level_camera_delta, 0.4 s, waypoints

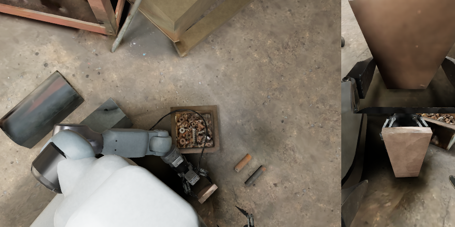R 215 1315 -167, -59 50 64, 73 -2 69, 100. L 144 1384 -82, 64 41 -65, -72 1 -69, 78. Camera 1455, 0 98 17, 100 0 0

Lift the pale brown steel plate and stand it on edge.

R500500500500500500501 L499509501500500500458
